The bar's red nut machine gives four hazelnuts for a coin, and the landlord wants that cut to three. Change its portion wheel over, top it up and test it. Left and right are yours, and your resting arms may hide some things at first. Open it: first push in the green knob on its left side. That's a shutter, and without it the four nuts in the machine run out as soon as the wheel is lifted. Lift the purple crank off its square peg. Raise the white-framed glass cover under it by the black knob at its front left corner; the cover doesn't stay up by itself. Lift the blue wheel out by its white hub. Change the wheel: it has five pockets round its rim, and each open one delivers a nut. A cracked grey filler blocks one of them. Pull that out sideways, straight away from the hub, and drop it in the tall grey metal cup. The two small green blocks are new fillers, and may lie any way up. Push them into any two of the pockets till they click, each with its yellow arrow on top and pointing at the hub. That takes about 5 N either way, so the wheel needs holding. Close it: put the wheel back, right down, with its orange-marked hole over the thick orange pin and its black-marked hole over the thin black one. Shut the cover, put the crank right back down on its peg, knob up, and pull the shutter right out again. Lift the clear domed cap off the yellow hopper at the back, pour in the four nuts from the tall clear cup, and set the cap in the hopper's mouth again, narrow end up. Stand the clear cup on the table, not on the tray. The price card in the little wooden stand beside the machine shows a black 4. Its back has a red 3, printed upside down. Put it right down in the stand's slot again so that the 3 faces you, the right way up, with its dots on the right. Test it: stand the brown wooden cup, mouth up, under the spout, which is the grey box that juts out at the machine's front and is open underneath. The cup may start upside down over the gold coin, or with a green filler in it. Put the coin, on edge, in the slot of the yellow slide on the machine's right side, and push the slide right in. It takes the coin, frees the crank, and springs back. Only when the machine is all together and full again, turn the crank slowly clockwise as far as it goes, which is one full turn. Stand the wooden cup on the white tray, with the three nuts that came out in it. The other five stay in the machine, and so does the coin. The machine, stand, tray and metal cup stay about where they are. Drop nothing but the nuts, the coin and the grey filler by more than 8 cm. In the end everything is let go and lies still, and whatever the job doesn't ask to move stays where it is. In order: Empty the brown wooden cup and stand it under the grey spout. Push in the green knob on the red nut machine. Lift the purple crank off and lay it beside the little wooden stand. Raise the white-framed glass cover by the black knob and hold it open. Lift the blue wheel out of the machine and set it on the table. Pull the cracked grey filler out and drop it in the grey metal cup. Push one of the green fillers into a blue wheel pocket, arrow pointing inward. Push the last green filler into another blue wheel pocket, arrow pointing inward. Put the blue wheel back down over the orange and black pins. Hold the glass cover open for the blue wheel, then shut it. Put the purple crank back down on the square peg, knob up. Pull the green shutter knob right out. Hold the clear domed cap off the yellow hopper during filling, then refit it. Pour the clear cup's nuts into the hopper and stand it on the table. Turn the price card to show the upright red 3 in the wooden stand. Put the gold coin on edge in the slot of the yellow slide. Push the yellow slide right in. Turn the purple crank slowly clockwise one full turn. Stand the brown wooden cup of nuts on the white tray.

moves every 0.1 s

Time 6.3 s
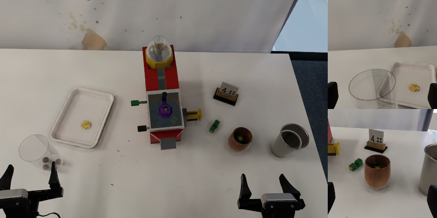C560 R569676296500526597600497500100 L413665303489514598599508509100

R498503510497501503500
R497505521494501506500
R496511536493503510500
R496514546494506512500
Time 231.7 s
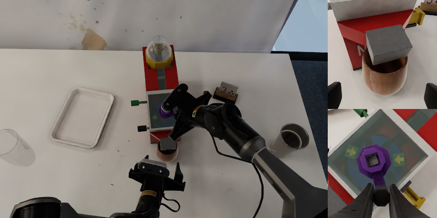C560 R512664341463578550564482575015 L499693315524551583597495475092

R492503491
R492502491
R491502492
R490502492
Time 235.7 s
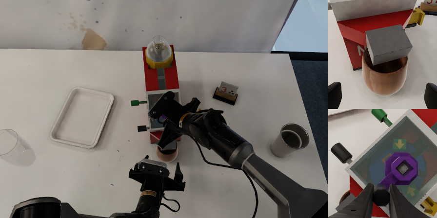C560 R504665336463579549563482576015 L499693315524551583597495475092

hold
R497500500
R495500501
R493499501
R492499502
R491499502
R492499503
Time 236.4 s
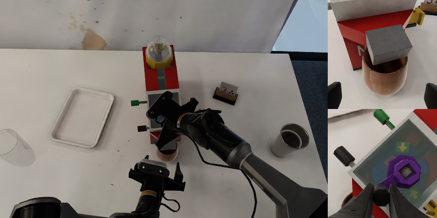C560 R503665336463579549563482576015 L499693315524551583597495475092

R491499504
R488498504
R488498505
R488498506
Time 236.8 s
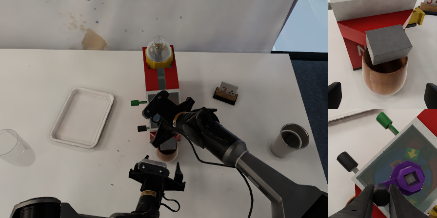C560 R500665336463579549563483576015 L499693315524551583597495475092

R492498506
R493498506
R493498507501501500500
R492498508
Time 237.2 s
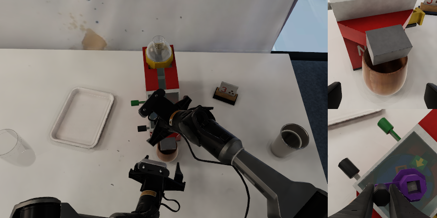C560 R498665337463579549563483576015 L499693315524551583597495475092

R492497509
R494498508
R495498508
R495498508
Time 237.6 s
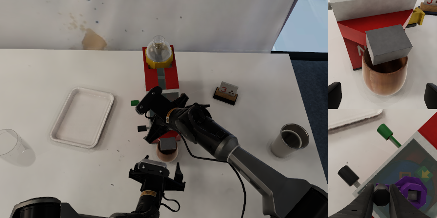C560 R496664339462579549563483576015 L499693315524551583597495475092

R495497510
R495497510
R495497510
R496497510
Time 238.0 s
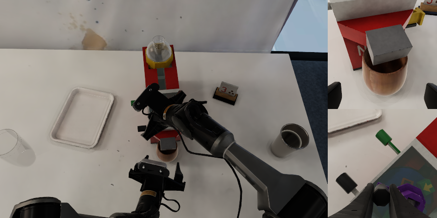C560 R494664341462579549563483576015 L499693315524551583597495475092

R497498508
R498498509
R498497510
R498497509
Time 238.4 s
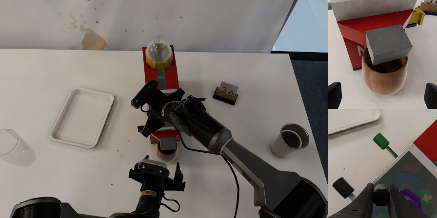C560 R494663343463579549563482576015 L499693315524551583597495475092

R500497510
R500497510
R500498509
R501497510
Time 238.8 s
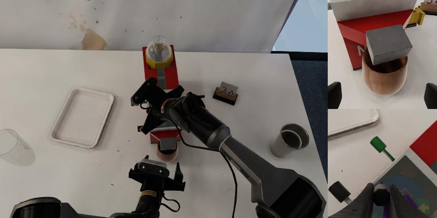C560 R493663345463579549563482576015 L499693315524551583597495475092

R502497511
R502498510
R502498510
R503497511
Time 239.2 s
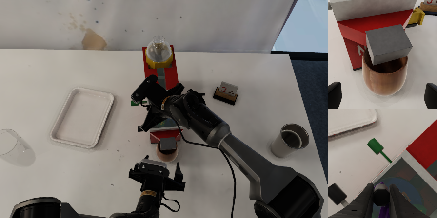C560 R494662346463579549563482576015 L499693315524551583597495475092

R503498510
R504498511
R505498511
R506497512
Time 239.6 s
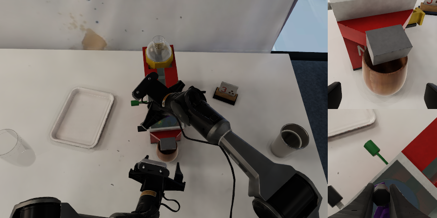C560 R494662348462579549562482576015 L499693315524551583597495475092

R507497513
R506498511
R507498510
R508498510
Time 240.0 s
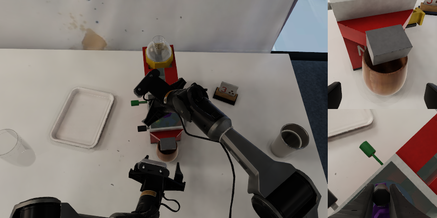C560 R495661350462579549562483576015 L499693315524551583597495475092

R510498511
R511498512
R512498511
R513498511
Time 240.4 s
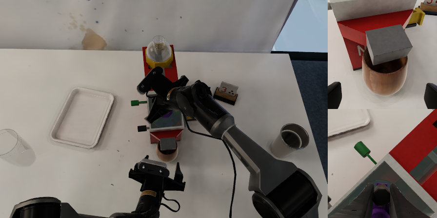C560 R496661351462578549563483576015 L499693315524551583597495475092

R511499508
R512499508
R513499508
R515500508
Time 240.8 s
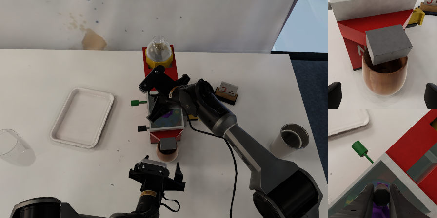C560 R498661352461578549562484576015 L499693315524551583597495475092

R517500508
R518500507
R519501505
R516501504
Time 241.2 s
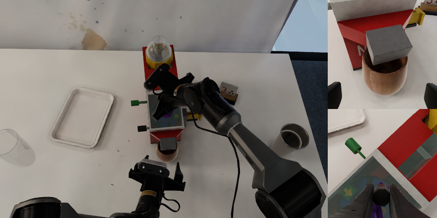C560 R501660354461578549563483576015 L499693315524551583597495475092

R515501503
R514502502
R516502501
R517502500
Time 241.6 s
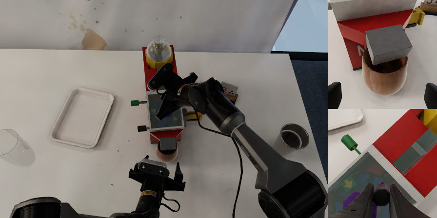C560 R503660354461578550563483576015 L499693315524551583597495475092

R514502500
R511502500
R510502500
R510502500
R510502500
R510502500
R509503500
R509502500
R508502500
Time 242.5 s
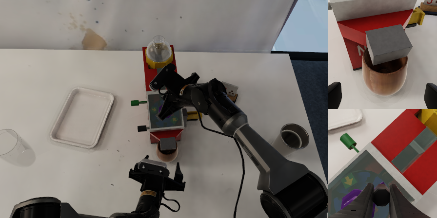C560 R504660354460577550563483576015 L499693315524551583597495475092

R508502500499501498524 L504508511
R508503500499501498524 L508516522499500500500
R507489494500500499515 L511520532
R500474486502498502500 L511522536
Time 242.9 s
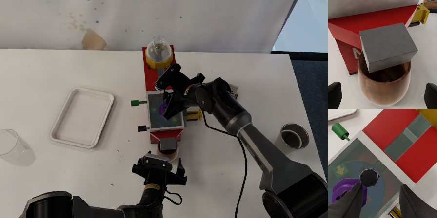C560 R509660353464579549564483575039 L501697321523551583597496476092

R499462481505497506500 L509518530
R500457480508496510500 L508515525
R501461481511495514500 L506509514
R500466484513495517500 L504504508
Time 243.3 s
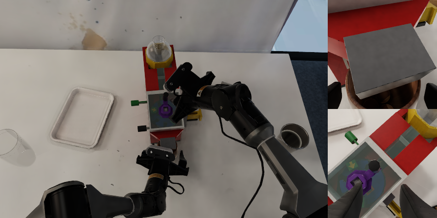C560 R512649347456572554563482576039 L503702328523551583597496475092

R497472489512496516500 L502502503
R496476493510497514500 L501501502
R494482497507498510500 L501501502
R493488500505499506500 L500501502
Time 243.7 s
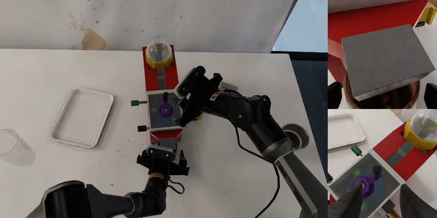C560 R513644344447562558562482576039 L504702328523552582597496475092

R492492501503499504500
R493493501502500503500
R493494501501500504500
R493494501501500504500
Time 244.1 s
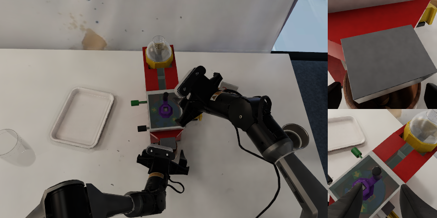C560 R513643344446560559562482576039 L504702329524552582597495475092

R493494501501500503500
R495496500
R497497500
R498498500
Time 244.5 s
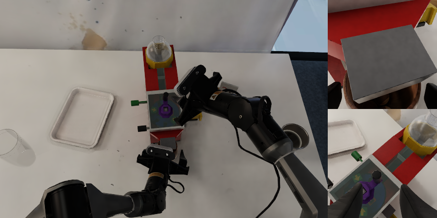C560 R512642345445559559563482576039 L504702329524552582597495475092

R499498500
hold
hold
L500500500500500500471
L500500500500500500471
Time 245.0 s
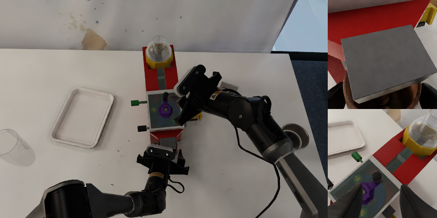C560 R512642345445559559563482576039 L504702329524552582597495475077

L500500500500500500484
L500500500500500500490
L500500500500500500490
L500500500500500500490
L501499493
L502497486
L503497472
